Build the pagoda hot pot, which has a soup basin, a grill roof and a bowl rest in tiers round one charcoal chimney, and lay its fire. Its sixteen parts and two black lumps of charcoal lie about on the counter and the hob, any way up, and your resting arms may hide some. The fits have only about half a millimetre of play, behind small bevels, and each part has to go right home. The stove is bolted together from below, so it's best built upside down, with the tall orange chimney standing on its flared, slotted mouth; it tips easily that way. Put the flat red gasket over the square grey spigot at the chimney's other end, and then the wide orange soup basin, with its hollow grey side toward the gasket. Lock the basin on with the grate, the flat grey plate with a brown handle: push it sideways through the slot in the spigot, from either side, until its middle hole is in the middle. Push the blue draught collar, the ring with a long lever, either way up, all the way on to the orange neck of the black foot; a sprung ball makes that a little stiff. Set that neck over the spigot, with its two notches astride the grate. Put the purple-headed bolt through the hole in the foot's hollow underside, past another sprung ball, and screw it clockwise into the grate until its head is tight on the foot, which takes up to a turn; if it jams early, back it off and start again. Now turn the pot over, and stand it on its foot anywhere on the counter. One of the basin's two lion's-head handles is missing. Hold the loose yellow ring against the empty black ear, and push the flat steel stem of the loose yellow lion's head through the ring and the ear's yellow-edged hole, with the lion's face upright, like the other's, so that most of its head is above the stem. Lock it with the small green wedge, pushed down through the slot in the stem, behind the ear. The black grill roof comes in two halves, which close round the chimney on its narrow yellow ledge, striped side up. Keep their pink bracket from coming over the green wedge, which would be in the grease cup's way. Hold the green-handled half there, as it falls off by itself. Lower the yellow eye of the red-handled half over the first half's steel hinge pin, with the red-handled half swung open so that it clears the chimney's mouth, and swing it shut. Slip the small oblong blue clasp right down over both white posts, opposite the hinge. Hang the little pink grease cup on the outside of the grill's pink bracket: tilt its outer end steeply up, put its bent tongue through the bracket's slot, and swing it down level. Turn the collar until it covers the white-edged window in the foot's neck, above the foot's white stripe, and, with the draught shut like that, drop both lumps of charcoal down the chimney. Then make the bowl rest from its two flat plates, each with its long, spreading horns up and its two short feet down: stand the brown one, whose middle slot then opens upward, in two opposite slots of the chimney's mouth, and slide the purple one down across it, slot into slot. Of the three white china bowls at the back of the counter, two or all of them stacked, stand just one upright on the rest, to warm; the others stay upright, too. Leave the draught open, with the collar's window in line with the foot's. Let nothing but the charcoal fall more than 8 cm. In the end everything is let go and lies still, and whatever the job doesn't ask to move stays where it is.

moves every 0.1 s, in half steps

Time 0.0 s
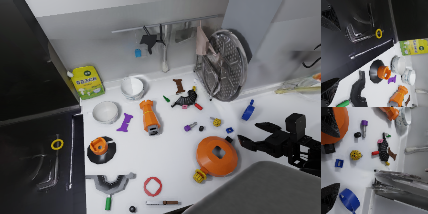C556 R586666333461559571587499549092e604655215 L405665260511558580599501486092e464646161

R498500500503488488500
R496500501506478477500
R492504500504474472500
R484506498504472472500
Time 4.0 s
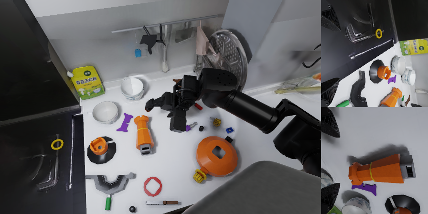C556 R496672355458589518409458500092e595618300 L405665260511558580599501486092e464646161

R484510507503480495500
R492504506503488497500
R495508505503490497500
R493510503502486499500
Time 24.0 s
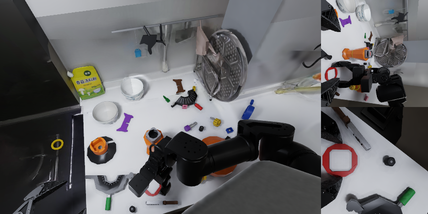C556 R492695284483596480424500564071e584627296 L445639273570526567569501428092e451646165

R500502498500500500460
R502502499498500500460
R502502499498500500460
hold
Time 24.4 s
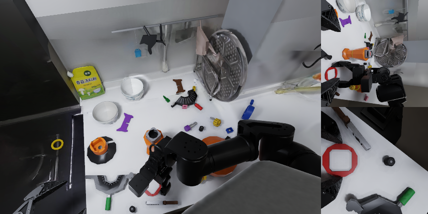C556 R492695284483596480423500564071e584627297 L445639273570526567569501428092e451646165

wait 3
R500476498
R500452498
R495432505
R492430506
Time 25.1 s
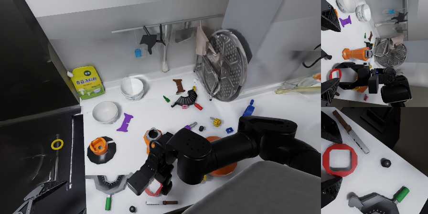C556 R493687284484596479424502565071e584624298 L445639273570526567569501428092e451646165

R493456504
R493482503
R498494500
R498494500
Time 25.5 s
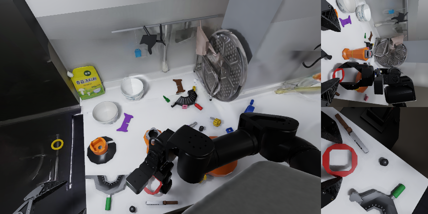C556 R493683284483596479424501565071e583622299 L445639273570526567569501428092e451646165

R498494501
R498496501
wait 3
R501454515502502500490
R501408529502506499490
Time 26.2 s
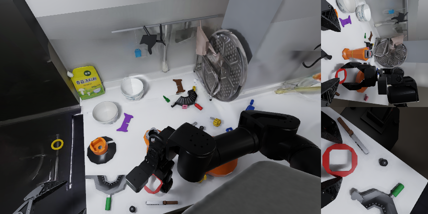C556 R493677285484596479425502566071e583619301 L445639273570526567569501428092e451646165

R495386548504506501490
R496388551
R498392559e503416530
R499396566501504502490e508408527
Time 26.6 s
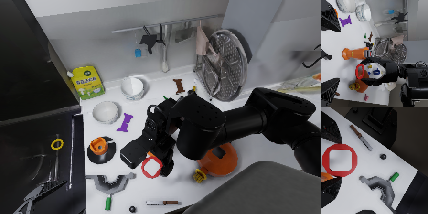C556 R493655294484596479425502567071e582605306 L445639273570526567569501428092e451646165

R500400580504506501490
R501406582504506501490
R504440581502506500490
R504470579e511450505
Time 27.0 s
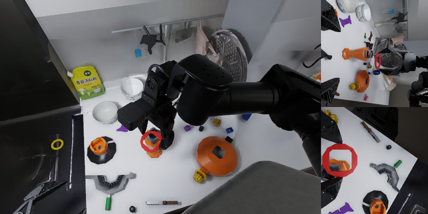C556 R493640309483597481427500568071e583593309 L445639273570526567569501428092e451646165

R504486569500506500490e511454505
R505488550504506499490
R502516525
R503534515500502500490
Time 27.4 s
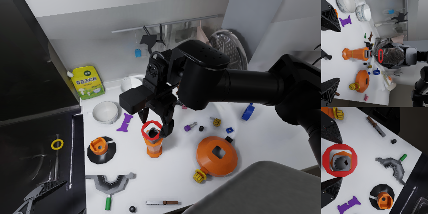C556 R494640318482597482429500570071e584588309 L445639273570526567569501428092e451646165

R503538513e508500500
R504532511e506492499
R504524511
R502520509
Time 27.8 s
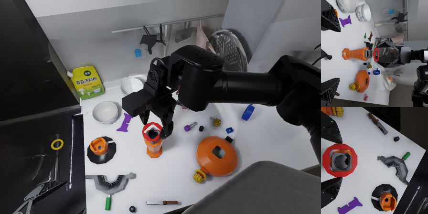C556 R494645319482597482429500571071e585588309 L445639273570526567569501428092e451646165

R503516507
R503516507500502500490
R502516509
R503516507e502494500
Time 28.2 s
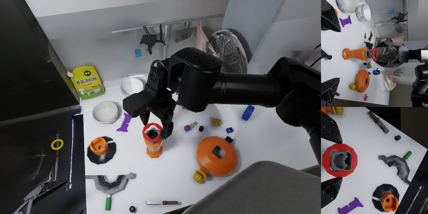C556 R494648320482597482430500571071e585589309 L445639273570526567569501428092e451646165

R503516507e502492500
R503508507
R501504504
hold
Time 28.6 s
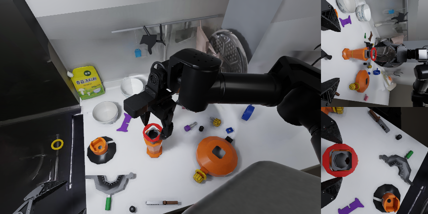C556 R494649321482597482430500571071e585588309 L445639273570526567569501428092e451646165

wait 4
R502508500
R501514502500502500490
R502514500
R502512499
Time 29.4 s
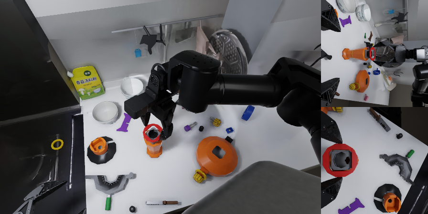C556 R494651321482597483430500572071e585589309 L445639273570526567569501428092e451646165

R502512500
R502512500
R500512500
R500512500
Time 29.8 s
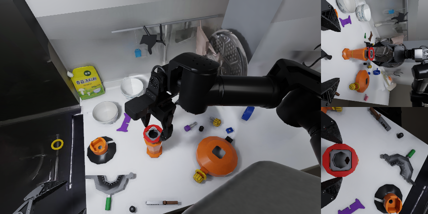C556 R494653321482597483431500572071e586590309 L445639273570526567569501428092e451646165

R500512500
R500508500
hold
hold
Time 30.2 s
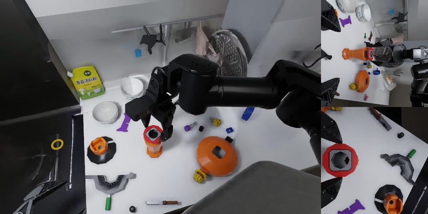C556 R494654321482597482431500572071e586590309 L445639273570526567569501428092e451646165

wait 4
R500508500
R500516500
R500514498
R500512498
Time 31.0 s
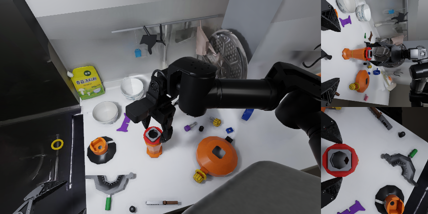C556 R494656321482597483431500572071e586592309 L445639273570526567569501428092e451646165

R500510500
R500512500
R500510500
R500510498
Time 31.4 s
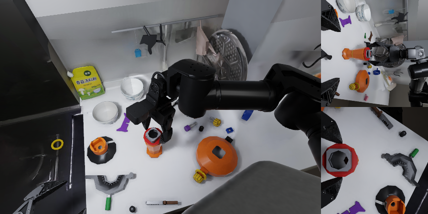C556 R494659321482597483431500572071e586593309 L445639273570526567569501428092e451646165

R500510500
R500506500
hold
hold
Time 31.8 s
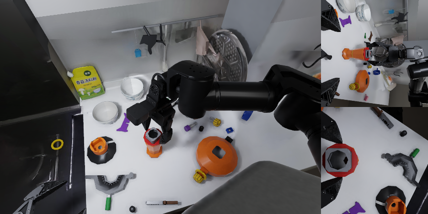C556 R494660321482597482431500572071e586593309 L445639273570526567569501428092e451646165

hold
R500500500500500500522
R500500500500500500522
R500500500500500500520
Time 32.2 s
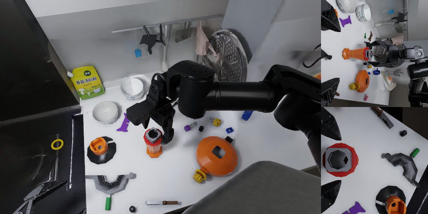C556 R494660321482597483431500572086e585593309 L445639273570526567569501428092e451646165

R500500498500500500510
hold
hold
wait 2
R505482503
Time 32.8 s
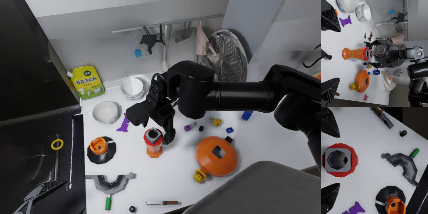C556 R494659321482597483430500572093e586592309 L445639273570526567569501428092e451646165

R509464506
R511434515
R514416518
R507444514
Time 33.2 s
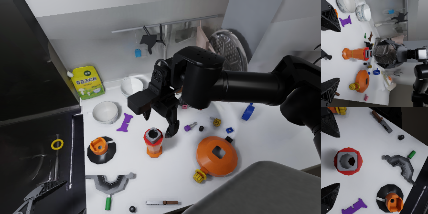C556 R497648323482597483431500572093e587588309 L445639273570526567569501428092e451646165

R501480506
hold
hold
R535478492500500498464
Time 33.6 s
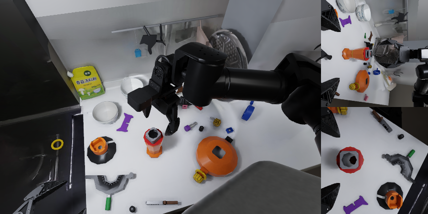C556 R498646323482597483431500572090e589586309 L445639273570526567569501428092e451646165

R568456483503498495464
R573472478505498497469
R564502472504498499485
R563522468
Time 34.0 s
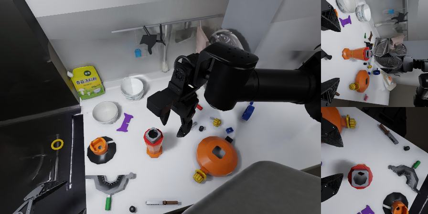C556 R512643318484598485430499571057e601584307 L445639273570526567569501428092e451646165

R542516477
R540520477e538496488
R550526473502500499500e547498484
R561530469
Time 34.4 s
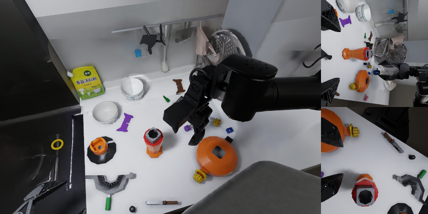C556 R521648313485598486430499571057e611584304 L445639273570526567569501428092e451646165

R538520478
R540524479500500498500
R549530475
R557536466501500496500
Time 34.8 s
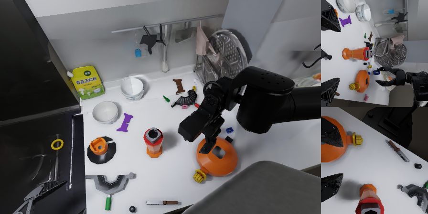C556 R531653308486598487430499571057e620586300 L445639273570526567569501428092e451646165

R538526476
R534528477
R543538475
R549544468500498498500
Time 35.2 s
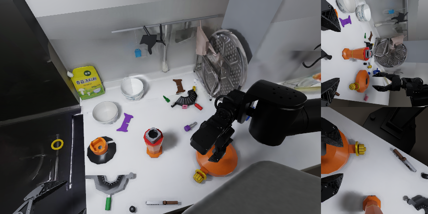C556 R539660303487598488430500571057e627588295 L445639273570526567569501428092e451646165

R534532477
R521530482500500498500
R513534489
R513534487500500498500
